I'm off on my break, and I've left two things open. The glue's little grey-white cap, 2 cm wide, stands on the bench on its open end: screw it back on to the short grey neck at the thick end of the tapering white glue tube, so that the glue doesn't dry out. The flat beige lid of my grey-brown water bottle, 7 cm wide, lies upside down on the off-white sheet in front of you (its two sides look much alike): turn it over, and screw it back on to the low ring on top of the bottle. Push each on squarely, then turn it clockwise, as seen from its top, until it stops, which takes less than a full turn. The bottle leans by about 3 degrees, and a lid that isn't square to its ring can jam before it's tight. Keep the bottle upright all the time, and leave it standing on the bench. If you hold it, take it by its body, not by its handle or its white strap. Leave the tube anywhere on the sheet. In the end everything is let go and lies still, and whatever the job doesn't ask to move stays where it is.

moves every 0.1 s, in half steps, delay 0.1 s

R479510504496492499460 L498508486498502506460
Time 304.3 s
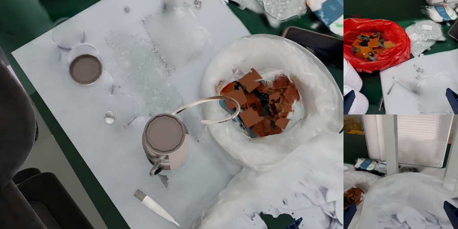C572 R560678254559526577580498440101e455663183 L481682389576559529539496408101e395672325

R461520508491484498460 L494516471497502510460
R444532511486476499460e500464450 L494520455496504515460e464488511
R436536512483472500467e506460442 L491526448496504519472e457484518
R448532509486478502479 L492522461498506516484
R450528510487478500492 L494524458496506515494
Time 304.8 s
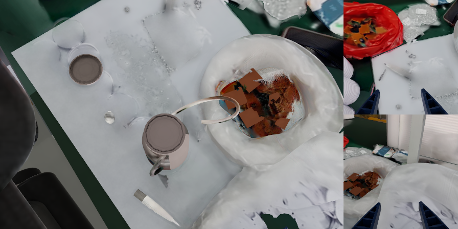C572 R549683256546533583589491455040e455658176 L480686381570567526537497407044e391671327

R440532513484472498500 L492528451496504519500e474484521
R453524510487480500500e508480476 L496520462498504513500e467478528
R454524511487478500500e514482475 L492524461499506514500
R443534512484470498500 L491530448496504519500
R458524509488480499500 L496520462496504515500e484480528
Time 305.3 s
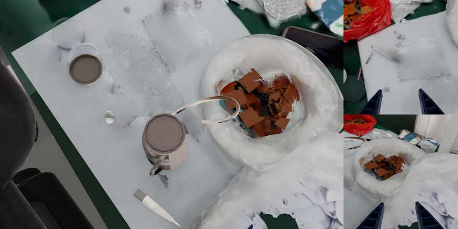C572 R537690259528543586596486475036e457654171 L478692370560577521535499406040e386668331

R461526508487480500500 L498518463498504513500e484476535
R449532512484470498500 L490528453497506518500
R441536516480464497500 L491534438494508521500
R444536515480466497500 L490534443496506522500e495448569
R447532518482466497500 L490536443496508522500e507446573
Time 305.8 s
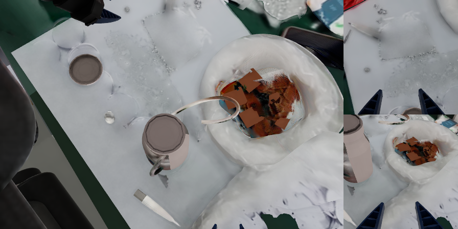C572 R524699261509555583598483501036e464652167 L476699358549586516532499405040e385662340

R448534516482466497500 L492536441496510522500
R452534517481464498500 L492536441496508522500
R455532516481464498500 L490536443496506522500e545456556
R461532516481464496500 L491536446496506522500
R461532516482466497500 L492536447497508520500
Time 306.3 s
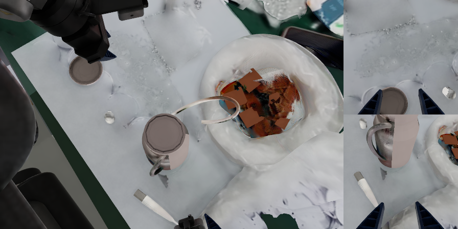C572 R512708264486569571593484534036e477653167 L474708343532594509528500404040e392651355

R465532516482466497500 L492538444497508520500
R468532513481466498500 L491538446496506522500
R472532514480464497500 L491538446494506521500
R476528515482466497500e586498535 L492536451496506519500
R488516513490478497500e570486517 L494524468499504512500e544486508
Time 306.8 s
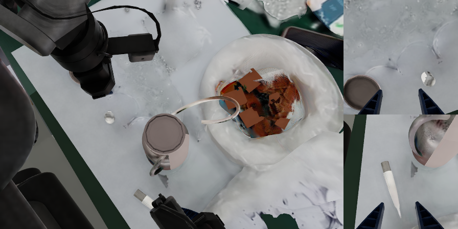C572 R503716267469580551578491562036e492657174 L472717329515599504523500403040e407647360

R492514504492482497500 L498518476498504509500
R489516504491482498500 L495518476497504510500
R491516506490484497500 L495520474497502510500
R494512508492486497500e552486521 L497516478498502509500e536486505
R494506508496490499500e549476512 L496510485e534474511
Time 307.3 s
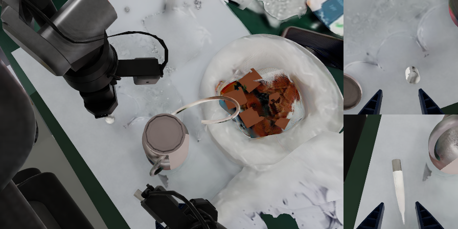C572 R500721269463584539568496574036e504656180 L471723322506600501521500402040e416647360

R500506500496492499500 L499508494502502504500
R497506500496492499500 L498510493
R497506500496492499500 L498508489499502504500
R496506505497494500500e530486513 L496506492e521484506
R498506506497494500500e533482512 L496506492499502504500e522480507
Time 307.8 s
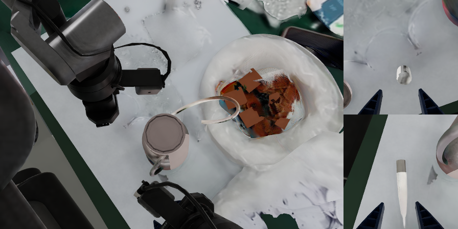C572 R499722269461586533563498578036e511654183 L471724319503600501520500402040e421645360

R503506500497492498500 L498506496
R499504502497494498500 L500506493499500504500
R500502500 L499504494
Re512492501 Le506492502
Re510490500 Le504492505
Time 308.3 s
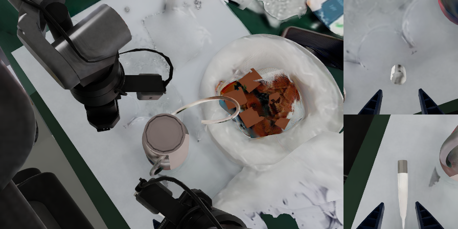C572 R499723269460587530559500581036e515652185 L470726317500600500519500402040e425643360

hold
hold
hold
hold
hold
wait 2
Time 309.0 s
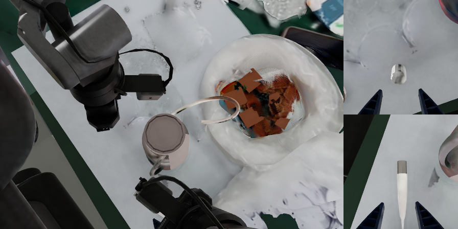C572 R499723270460587530559499581036e516652186 L470726317499600500519500402040e425642361

hold
R491522508 L505514504
R485538516500502500500 L509526504
R480536517 L506526502
R485528514 L503522500
R486526512 L503520500
R489522512 L501518498
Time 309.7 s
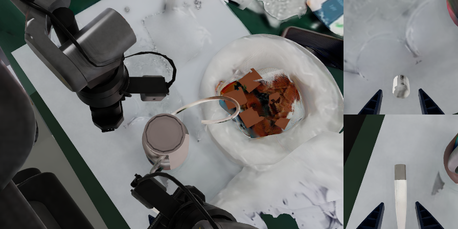C572 R496731272461587530560500580036e514655188 L472731318499600500519500402040e426643360

R488516509e501504508 L501514498
R492512507e504500505 L501510498e504496501
R495510504 L501508498e506494502
R498510503 L500506500
R495510506 L500506500
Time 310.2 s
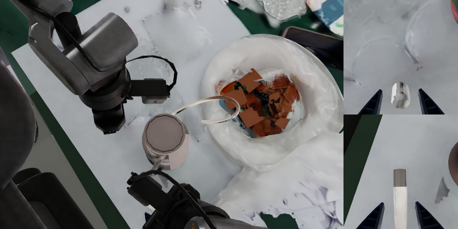C572 R494734274461587530560500580036e514657190 L472734318499600500519500402040e427644359

R494510505 L501506498
R494508505 L501506498
R494506505 L500506497
R495504504502500501470 L498504499500502500460
R498502503502500501470 L498502499500502500460
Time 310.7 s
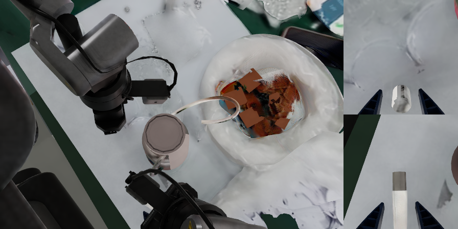C572 R494736274461587530560500580030e513658191 L472735318499600500519500402033e427644359

R499500502500502500483 L500502500501500498475
L501502498501500498482
L498502496498500499482
L498500496498500499482
hold
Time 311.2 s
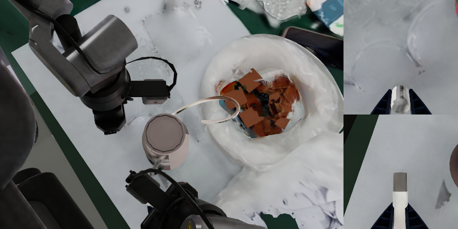C572 R494737275461587530561499580011e513658191 L472735319500600501519501402019e427644359

hold
hold
hold
R501482496500500500489 L501476498496498499490
R502462491 L501450498494496498490
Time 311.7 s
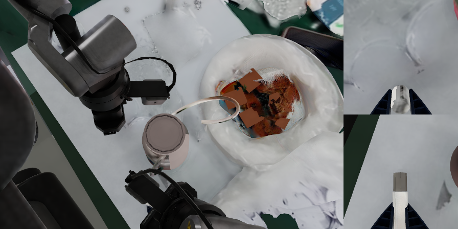C572 R493736275461587530561500580011e513657190 L472734318500600499519499402019e425643360

R507440488 L510420500486490489490
R509428484 L515404496476484485490
R511422486503500502490 L518398496473482482490
R512422487506500505490 L520398493473482482490
R514424488508502506490 L523400490473482482490
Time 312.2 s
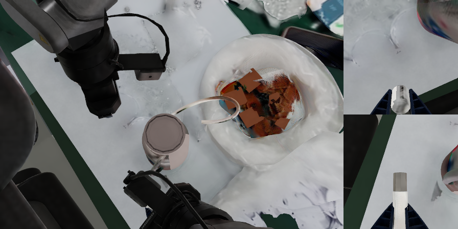C572 R494720272459585532561500580011e517651185 L474714315511598481529479407019e416634366

R513424490507502508490 L524402488473482482490e440474513
R512422494507504508490e525446474 L525406486470482483490e444484505
R514422495510504507490e524444475 L528410483470480483490
R516422499511502508490 L528418483473480482490
R516424505510504510490 L527424480473482482490
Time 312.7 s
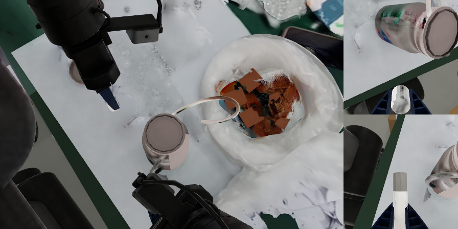C572 R495700270452579539563499578011e521640179 L480690310529587460538451422019e402628369

R516424515512504511490 L528432479472482484490
R516426522513504512490 L531440478472482484490
R520438537515506516490 L530450477472482484490e468518489
R521450548515506516490 L526460479474482485490e470524487
R515470536510504510490 L515478486483490492490
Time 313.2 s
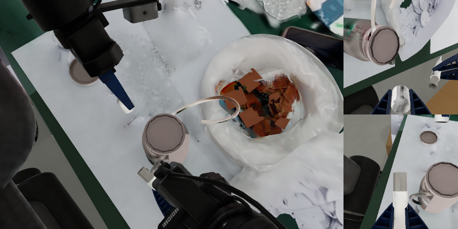C572 R498682276444567549566500575011e523635178 L487674304548569446540428444019e394627368

R510486537510504507490 L513490490488492493490
R507496540508504509490 L518490489486490492490
R506498542508502509490e508516526 L514494488486492492490
R505496534507502508490e509510522 L512494491489494492490
R504496521505502504490 L508496496494494495490
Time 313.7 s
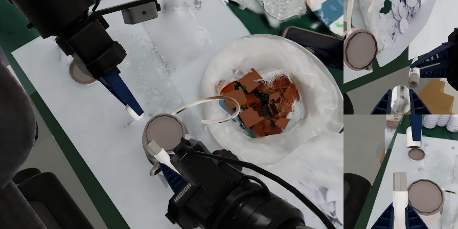C572 R500680284441559555568499574011e524640183 L490672301556559442539419456019e390631366

R502500517505500504490 L507498498495496496490
R502502517 L507500498495496496490
R502502517502500504490 L507502498494496498490
R502502514 L506502499497496498490
R502502514503502502490 L504502498497498498490
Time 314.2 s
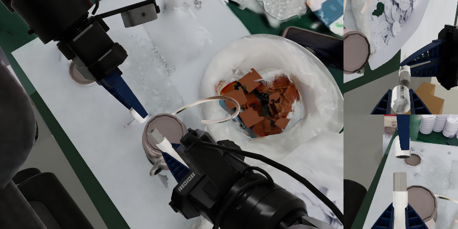C572 R501680289439555557568500573011e525643186 L492671300561553441538415463019e388634364

R502502514 L504502495497498498490
R502502514503500502490 L505502496495498496490
R501502508
R499500504
hold
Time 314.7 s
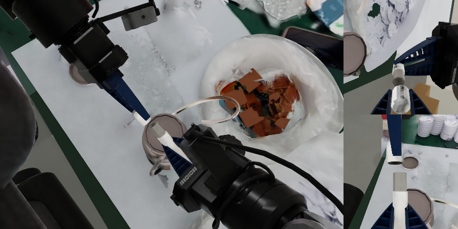C572 R501681291439553559569499573011e524645188 L493672299563550440536413466019e388636363

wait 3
L504504501
L507508500
L507508500
L507506498
L506506495
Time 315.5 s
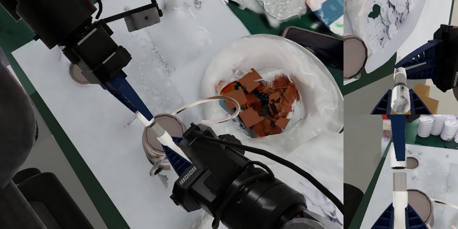C572 R501681291439553559569499573011e524645188 L494673299563550440536413466019e388637363

L506506492
L504504495
L504504495
L506506492
L507506490
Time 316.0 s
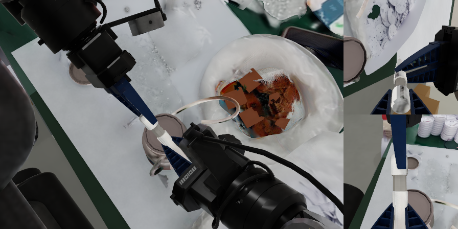C572 R501681291438553559569499573011e524645188 L496674298563550440536413466019e390639363

L504504495
L504504495
L505506494
L505504494e507520490
L504504495e506522489
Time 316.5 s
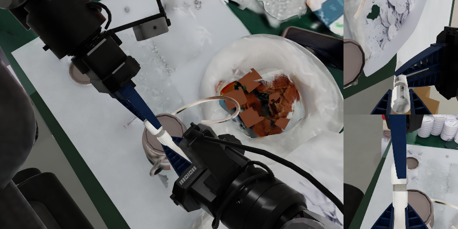C572 R501681291438553559569499573011e524645188 L497675296563550440536413466019e392641362

L504504495
L505504494
L505504494
L500500500
R499496502 L500500500
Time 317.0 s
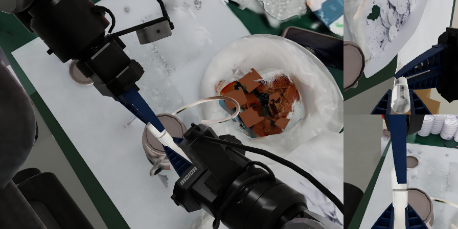C572 R502682291439553558569499573011e524645188 L498676296563550441536413466019e393644361

R499496502
hold
L500500500523516480490
L501500498543534460490
L501502498550540453490
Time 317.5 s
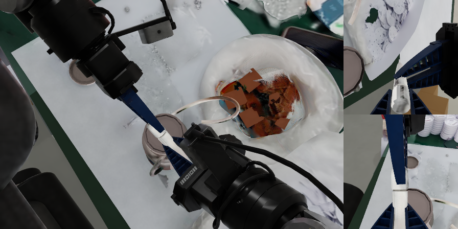C572 R502681291439553558569499573011e524644188 L498676296563550441524415454019e393643361

L501502498549538454490
L501502498549538454490
L500502500552540454490e503502500
L498502499552540454490e502504497
L500502500550540453490
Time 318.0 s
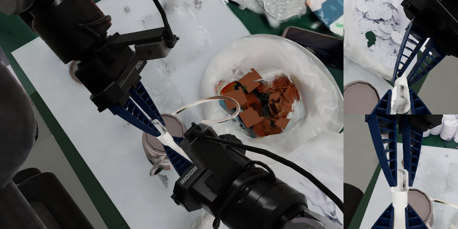C572 R502681291439553559569499573011e525644188 L498676295563550441468447421019e395642362

L500502500549540454490
L498502499549538454490
L498502499550538453490
L501502498550540453490
L501502498550540453490
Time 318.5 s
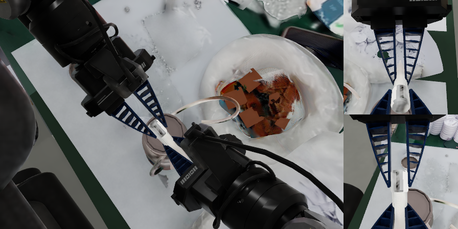C572 R502681292439553559569499573010e525644188 L498676295563550441429508430019e395640363

L500500500500500500490
L500500500500500500490
L502500501511510488490
L500500500508504493490
hold
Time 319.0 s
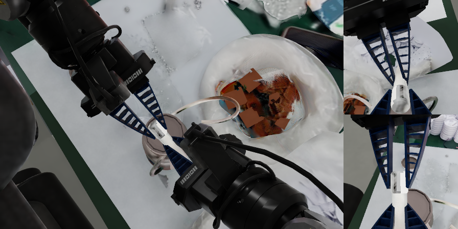C572 R502681291439553559569499573010e525644188 L498677295563550440424526441019e396639364

hold
hold
hold
L502500501500500500518
L502500501500500500518
L500500500500500500515
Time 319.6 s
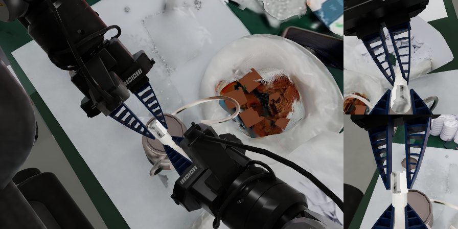C572 R501680292438552559569499573010e525644188 L498677295563550441424526441028e396639364

R504506498
R504506498
R504504498
hold
R500508483495500496490 L484494518502500501540
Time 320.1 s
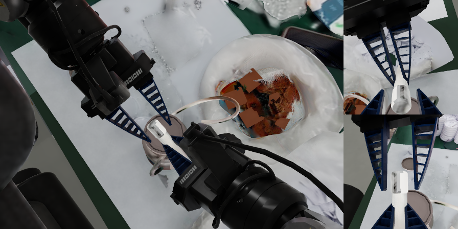C572 R501681292438553559569499573010e524644188 L498677295563550441424526441036e395638364

R498516469493500492490 L466486535502500504540
R488524453487502488490 L456496552510498513538
R478532446484502485490 L452508557519498522519
R476526455488498486490 L464508545517498518508
R478530463490498490490 L469512544516498515500
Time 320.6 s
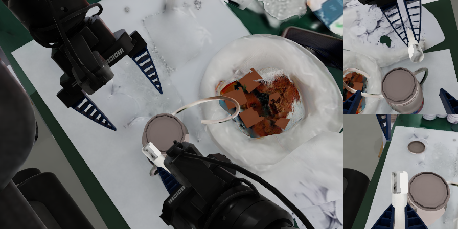C572 R499686283444563554569499572010e523640181 L489677304558561446422523442087e389627367

R478538466488500489490 L461524548517498518500
R476544462487500490490 L460526553517498518500
R478546469490500490490 L462532551516498519500e488484499
R481550476490500490490 L463538552516498519500e491492498
R480552477490498493490 L463540552517498518500
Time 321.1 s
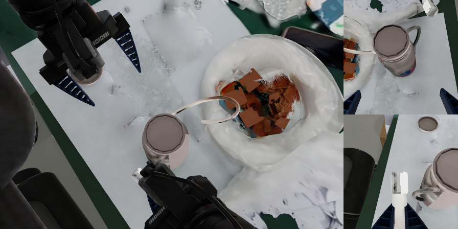C572 R495696275452573548569499572010e521638177 L480683316548576456419519444088e386620368

R484530488494498498490 L478524533510498510500
R489532492495500496490 L477528530509498512500
R495546494493500492490 L472540541514498515500
R489556492490500493490 L464548551517498518500
R491534496495500496490 L477528530509498512500
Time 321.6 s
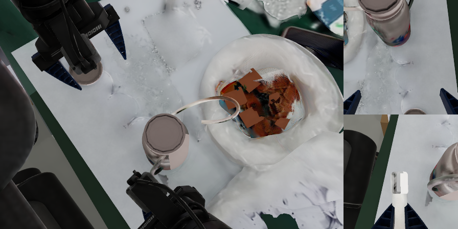C572 R492708272456579542569499573010e519642178 L472692326538586466418515445088e386619368

R493532500495500496490 L478532529510498513500
R497548500493500492490 L474544538514498515500
R493556500492500494490e480538517 L468554543516498519500
R494534501e484526511 L480532527509498512500
R495536504495500496490 L483534522510498513500
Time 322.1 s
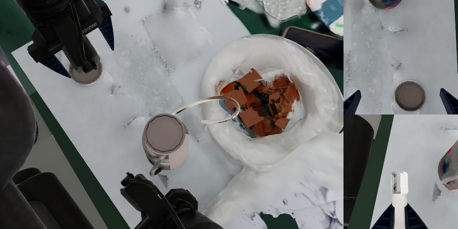C572 R491719271461584538569499573010e516648181 L466702335527593476417510445088e388621368

R499552504493500492490 L478548533515498516500
R495556506494500495490 L475554534516498519500
R496530505 L486530519509498512500
R499520504 L490526513507500510500
R501520506 L490532517510498513500
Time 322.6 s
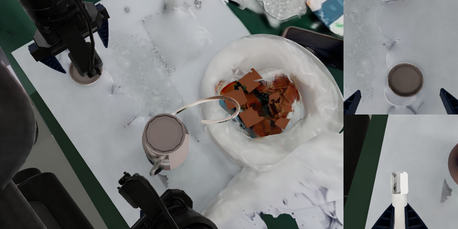C572 R491729272464587534569500573010e513653184 L461711341516598486417506445088e392626368

R499524504 L489534514512498514500
R498518506 L492526511510500510500
R499514504 L493520510507500508500
R500508503 L495512506504498505500
R500508503 L498510506505498506500e521492506
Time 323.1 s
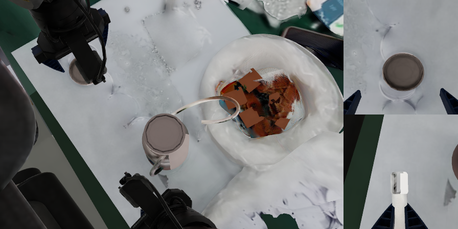C572 R491733273464587534569500573010e512655186 L459718344507600494417503445088e397630368

R500508503 L498512506505500506500e527490508
R500508503 L499512504506500505500
R500506503 L499512504506498505500
R499506502 L499512502505500506500
R500506503 L498512503505500506500e526494505
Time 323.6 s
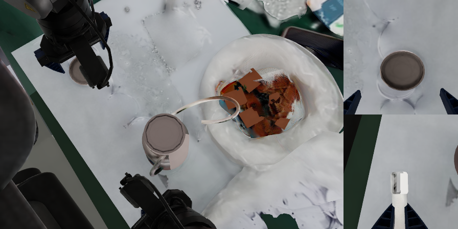C572 R491735273464587534569500573010e512656186 L459720345503600498417502444088e401631368

R500504500 L499508502e519488504
L499502504
hold
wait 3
R500502500500500500525 L499524502
R500502500500500500525 L499550502500496500500
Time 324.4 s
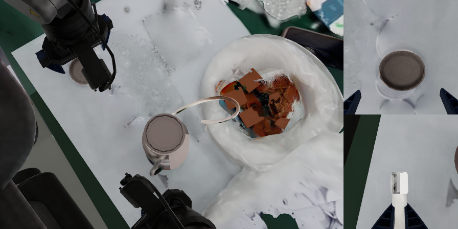C572 R491736273464587535569500573012e511656186 L459723345501600501417501444088e405630369

R500500500500500500519 L494560498
L494554498
R499470502 L496540499
R499444502 L497526498
R504454501 L498514499e509498502
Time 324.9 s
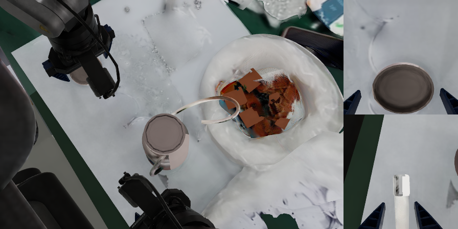C572 R490733273463586534569500573034e512655186 L458734346500600501418501443088e406636366

R507462500 L498508499e508494503
R506462499
R506462502
R506468502 L500502500
R506474502
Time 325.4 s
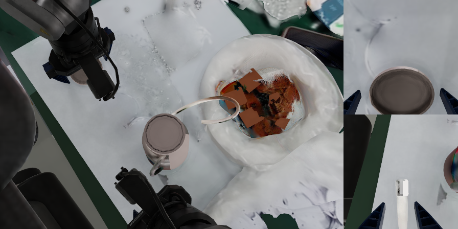C572 R490723273463586534569500573034e515652184 L458736345500600501418501443088e407636367

R506478502
R504484501
R504486501
R504486501
R507486500 L500502500
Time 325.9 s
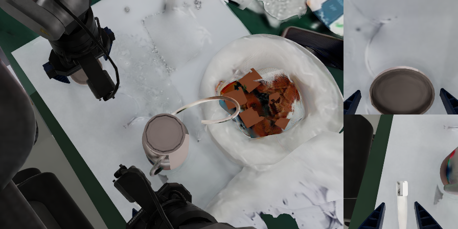C572 R490719273463586535569500573034e516651184 L458736345500600501418501443088e407636367

R506486499
R504490501
R504494501 L500502500500500500460
R504498501e512490501 L500502500500500500460
R504498501e512490501 L500500500500500500460e506494502
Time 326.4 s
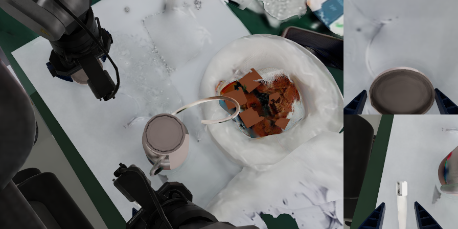C572 R490717273464586535569500573034e517650184 L458736346500600501418501443073e407636367

L498500499500500500460e505492504
L498500499499500502460
L500500500499500502460
hold
hold
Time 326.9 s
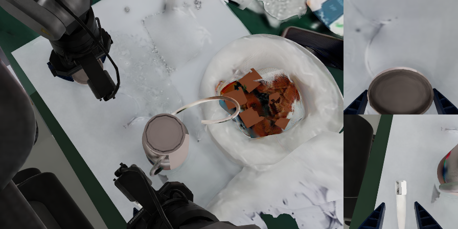C572 R491717273464587535569500573034e518649184 L458736345500600500418500443071e407635367

hold
hold
hold
hold
R503478500503498500500 L500476500
R507454498507498498500 L500454497498500499490
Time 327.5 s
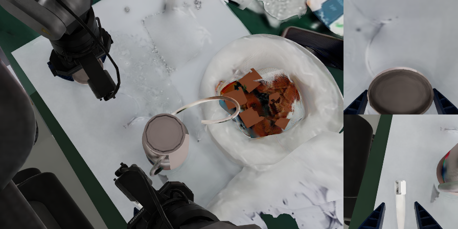C572 R491716273464586535568500573034e518648183 L458736345499600500418500443071e407634367

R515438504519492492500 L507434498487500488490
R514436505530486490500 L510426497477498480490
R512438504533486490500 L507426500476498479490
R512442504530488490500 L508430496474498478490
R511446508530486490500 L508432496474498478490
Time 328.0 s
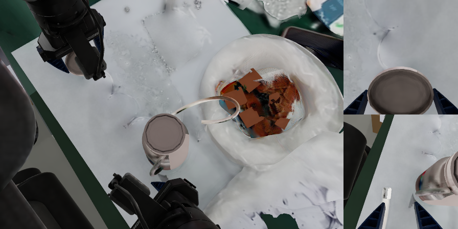C572 R493700275465579550560478577034e519638175 L459719344512598484418500443068e397622370

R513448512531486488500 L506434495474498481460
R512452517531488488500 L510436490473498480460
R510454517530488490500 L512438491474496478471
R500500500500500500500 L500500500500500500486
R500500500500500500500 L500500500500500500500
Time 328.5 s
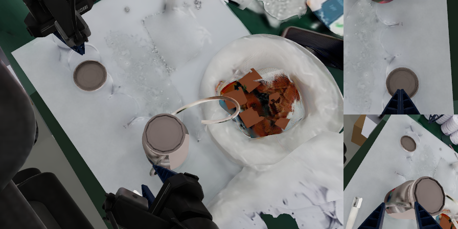C572 R495688279465568564549455575034e518629168 L461705342527589464419501441000e386611369

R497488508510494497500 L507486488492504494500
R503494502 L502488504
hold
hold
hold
